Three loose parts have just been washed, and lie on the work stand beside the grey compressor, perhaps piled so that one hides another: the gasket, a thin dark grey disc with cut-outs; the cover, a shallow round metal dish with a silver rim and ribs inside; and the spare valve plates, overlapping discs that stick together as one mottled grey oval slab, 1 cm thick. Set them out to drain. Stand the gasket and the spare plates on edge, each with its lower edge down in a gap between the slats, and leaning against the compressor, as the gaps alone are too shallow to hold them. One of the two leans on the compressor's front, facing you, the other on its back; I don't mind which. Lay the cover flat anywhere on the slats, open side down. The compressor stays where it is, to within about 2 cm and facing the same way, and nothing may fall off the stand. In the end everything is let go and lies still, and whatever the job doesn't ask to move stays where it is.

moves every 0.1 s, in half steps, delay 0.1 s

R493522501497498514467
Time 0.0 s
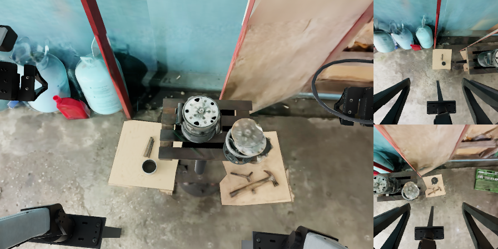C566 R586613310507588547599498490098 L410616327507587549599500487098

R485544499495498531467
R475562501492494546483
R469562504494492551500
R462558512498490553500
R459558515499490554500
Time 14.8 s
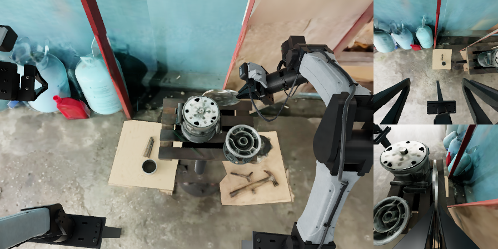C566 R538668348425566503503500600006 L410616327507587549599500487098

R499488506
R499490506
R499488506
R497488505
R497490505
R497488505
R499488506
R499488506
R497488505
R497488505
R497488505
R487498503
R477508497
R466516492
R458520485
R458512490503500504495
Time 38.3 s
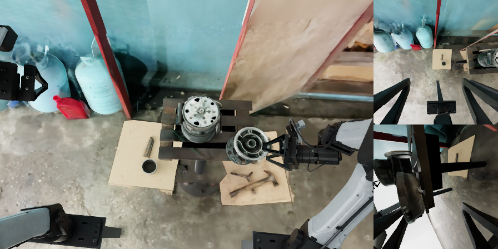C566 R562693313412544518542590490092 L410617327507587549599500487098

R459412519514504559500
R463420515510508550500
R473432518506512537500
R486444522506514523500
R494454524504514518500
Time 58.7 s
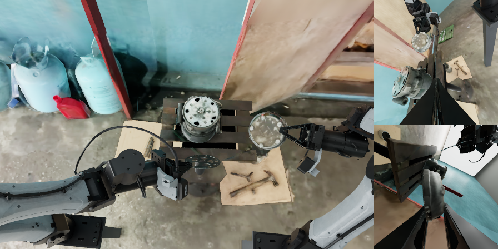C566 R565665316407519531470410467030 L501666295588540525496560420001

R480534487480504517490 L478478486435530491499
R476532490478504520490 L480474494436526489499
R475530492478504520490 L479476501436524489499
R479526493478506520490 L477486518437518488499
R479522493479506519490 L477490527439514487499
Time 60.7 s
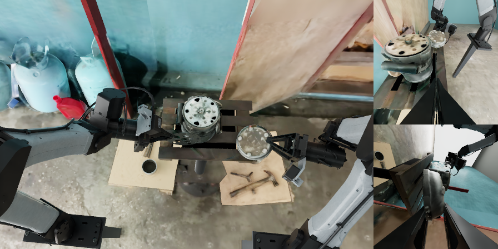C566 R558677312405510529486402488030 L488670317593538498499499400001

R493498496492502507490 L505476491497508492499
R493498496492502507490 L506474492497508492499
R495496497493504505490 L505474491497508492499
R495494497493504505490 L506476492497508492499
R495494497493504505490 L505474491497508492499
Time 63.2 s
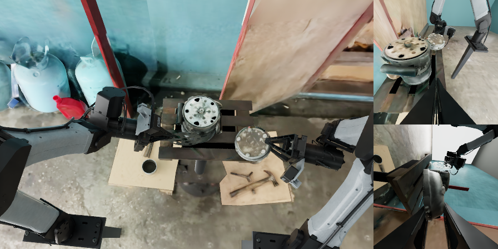C566 R557677311405508530489401492030 L489669317593535496496498400001

L502486496
R500504500497500501490 L511496501
R499510502495500502490 L520506506
R497516501491498504490 L528514510499504497499
R497522501491498504490 L532518512
R498528499488498505490 L535516511
R498528499487498507490 L535514511502502496499
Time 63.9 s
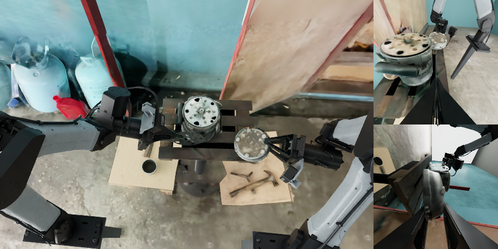C566 R556679311405508529490401495030 L492673318593535494496495400001

R500522500491498504490 L526508511
R500520500491498504490 L520508508501500498499
R498518499494498503490 L517508506499500497499
R498518499494498503490 L515508506
R499518497494498503490 L514510503496500500499
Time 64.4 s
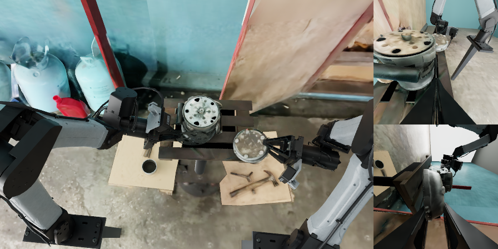C566 R556681311404507529492400499030 L495676320594534493495493400001

R501518498494498503490 L515508501494500499499
R501516498 L516506504494500499499
R501518498 L516508504489500499499
R499518497 L515508506485500499499
R499516497 L513504505488500501499
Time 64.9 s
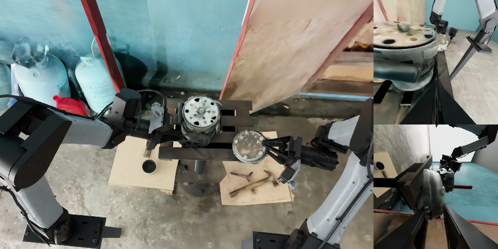C566 R556683311404507528493400500030 L496679320594534490494487401001

R499514497 L511502506493498501499
R499512497 L506502505
R501512498 L506502505
R499508497 L505502507
R499504497 L506502505
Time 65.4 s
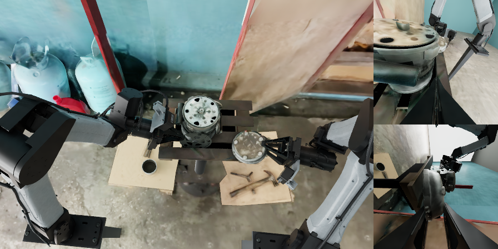C566 R556685311404507528494400501030 L497679319594532488493483402001

L505502507
L506500505
L506502505
L506502505
L505502507
L505502507
L505502507
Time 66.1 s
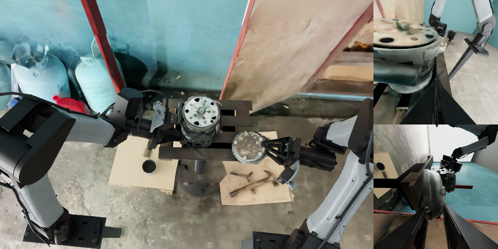C566 R556685311404507528493400501030 L497679319594532488493483402002

L506502505
L506500505
L505500507
L503500506
L503500506
L503500506
L503502506
L503500506
L503500506
L503500506
L503500506
L503500506
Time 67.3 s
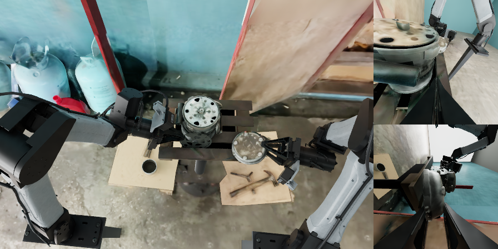C566 R556685311404507528494400502030 L497679319594532488493483402002

R500504500 L503502506499496502514
R500506500 L503502506499496502510
R502508501 L502500505500498500506
R502508501 L498504495
R502510501503500499540 L497504492
R500512500504500497540 L498506490
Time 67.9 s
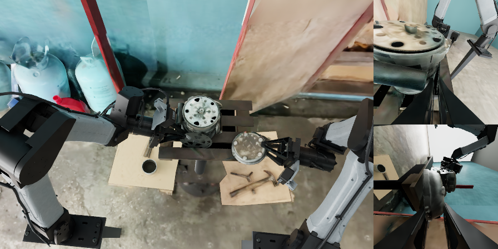C566 R556685311404506527494400503033 L498679322594533491497482402011

R500514500504500497540 L498506490
R500514500505502498513 L498506490
R500514500505500498508 L498504490
R500512500505500498500 L497504489
R502510501506500497500 L497504489
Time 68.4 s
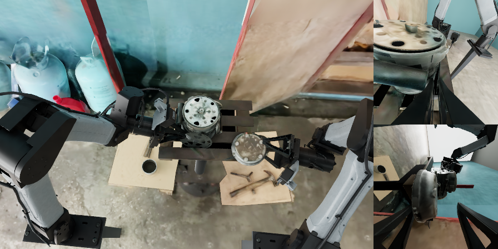C566 R556686311404506527495400504080 L498679322594533491497482402011

R502508501506500497500 L497504489
R502508501506502497500 L497504489
R502508501506502497500 L497504489
R502508501506500497500 L498504490
R502508501506500497500 L498504490
R502508501506502497500 L498504490
R502508501506500497500 L498504490
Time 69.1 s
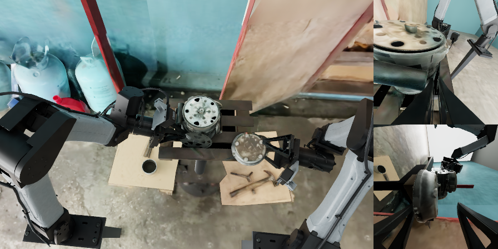C566 R556686311404506527495400504080 L498679322594533491497482402011

R502508501506500497500 L498504490
R502508501506502497500 L498504490
R502508501506502497500 L498502490
R502508501506500497500 L497502492
R502508501506500497500 L499500493
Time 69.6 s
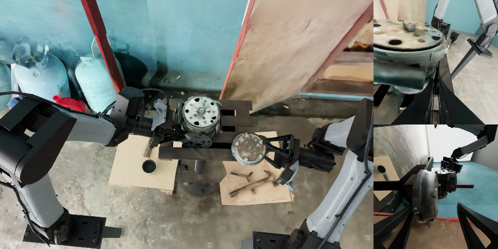C566 R556686311404506527495400504080 L498679321594533491496483402011

R502508501506502497500 L498500495
R502508501506500497500 L498500495
R502508501506500497500 L498500495
R502508501506500497500 L498500495
R502508501506500497500 L498500495
R502508501506500497500
R502508501506500497500
R502506501506502497500
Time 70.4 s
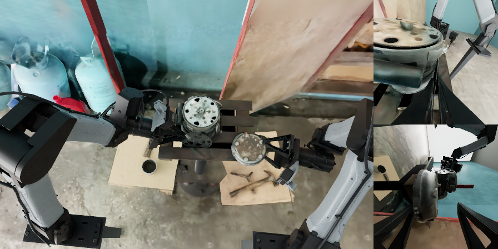C566 R556687311404506527495400504080 L498679320594533490495483402011

R502506501
hold
hold
hold
hold
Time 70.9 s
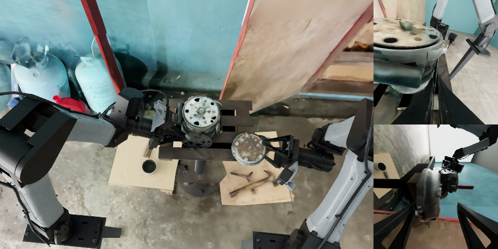C566 R556688311404507528493400501080 L498679320594533489495483402011

hold
hold
R499496502
R499496502
R519496498500508500500 L487496503500496500500
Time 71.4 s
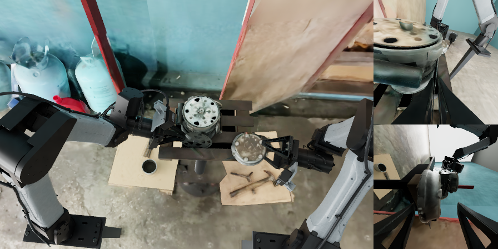C566 R556688311404507528494400502080 L498679320594533489495483402011

R539496493501518498500 L473490504500492500500
R553496489503526499500 L463482506502488501500
R560494488504528497500 L457468514505486498500
R560482488506528497500 L447454520505482498500
R556472488507528495500 L443454518505480498500
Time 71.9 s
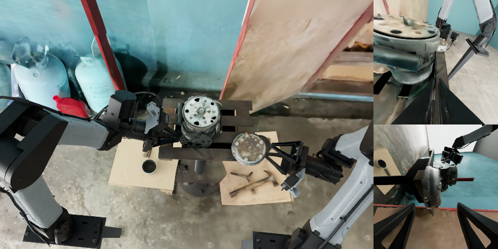C566 R563688308409506541496400506080 L492678319594533493500481402011

R544472489507522495500 L452462514503484499500
R533474492507516495500 L460466508502486501539
R526478493505512496500 L468472506500488500539
R522478493505512496500 L467476503499488502521
R522478493505510496500 L470478505500490500500
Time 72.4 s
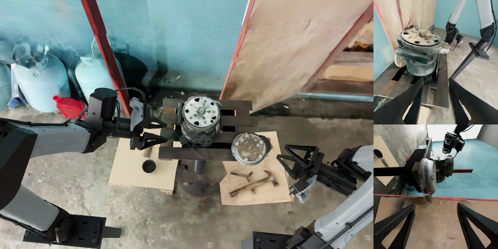C566 R570684306416506554496400505080 L484672321594533502508483402049

R518480496505508496500 L476480508499490502500
R515484497504508497500 L478484507499492502500
R512484495504506497500 L479484505500492500500
R513482496504506497500 L479484505500492500500
R515482497504506497500 L479484505502492501500
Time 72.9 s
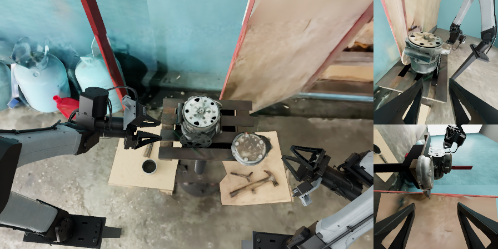C566 R573682304419506558495400505080 L480669321594533506513482402049

R511482497504506497500 L484484505502494501500
R505486498 L488488505
R503488499 L494494503
R504490502 L494496503
R504490502 L495494504
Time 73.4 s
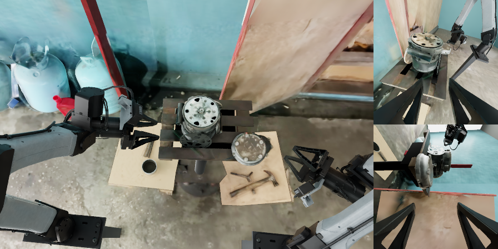C566 R574681304421507561495400504080 L478668321594533508515482403049

R504490502 L495494506
R504490502 L495494506
R504490502 L495494506
R504490502 L495492506
R502494501 L495492506
R502496501 L495492506
L495492506
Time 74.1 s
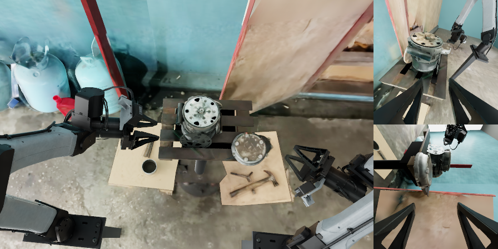C566 R575680304421507561494400503080 L478668321594533508515481403049

L496492507
L496494507
L497494505
L497494505
L497494505
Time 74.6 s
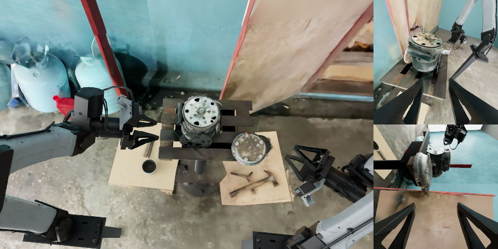C566 R575680304421507561495400504080 L478668321594533508515481403049

L497494505
L497494505
L497496505
L497498505
L498500504
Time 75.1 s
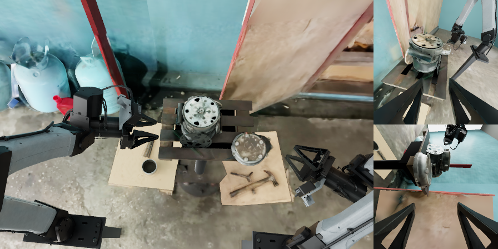C566 R575680304421506561495400504080 L478667321594533508515482403049

L498502504
L498502504
hold
hold
hold
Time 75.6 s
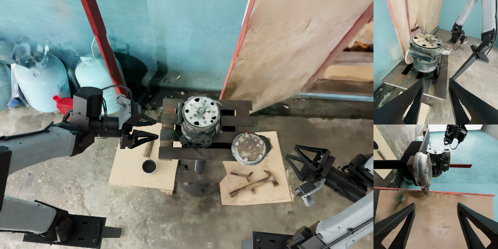C566 R575680304421506561494400503080 L478667321594533509515482403049

hold
hold
hold
hold
hold
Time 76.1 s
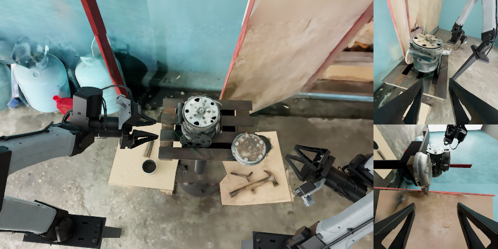C566 R575680304421506561494400503080 L478667321594533509515483403049

hold
hold
hold
hold
hold
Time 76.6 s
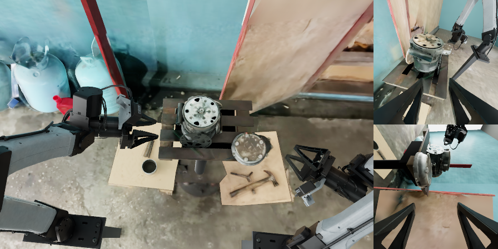C566 R575680304421506561494400503080 L478667321594533509515483403049

done
